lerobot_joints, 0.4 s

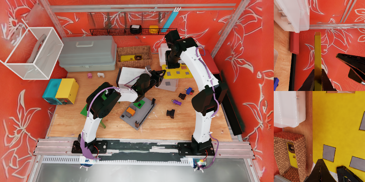R joints 20 118 127 -76 8 103, 446 -160 216, 40 1 -91, -91 -10 -40, 0. L joints -47 124 71 53 1 -90, 418 -134 177, 68 -73 1, 0 2 100, 7. Camera -117 12 845, 51 3 -86, 2 -100 -2
{"right_j1.pos": 20.2, "right_j2.pos": 117.8, "right_j3.pos": 126.7, "right_j4.pos": -76.4, "right_j5.pos": 7.8, "right_j6.pos": 103.1, "right_grip.pos": 0, "left_j1.pos": -46.7, "left_j2.pos": 123.7, "left_j3.pos": 71.3, "left_j4.pos": 53.2, "left_j5.pos": 0.9, "left_j6.pos": -90.4, "left_grip.pos": 7}

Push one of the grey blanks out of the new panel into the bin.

{"right_j1.pos": 20.1, "right_j2.pos": 116.7, "right_j3.pos": 123.7, "right_j4.pos": -74.1, "right_j5.pos": 6.6, "right_j6.pos": 102.5, "right_grip.pos": 0, "left_j1.pos": -46.6, "left_j2.pos": 123.8, "left_j3.pos": 71.3, "left_j4.pos": 52.8, "left_j5.pos": 0.9, "left_j6.pos": -90.4, "left_grip.pos": 0}
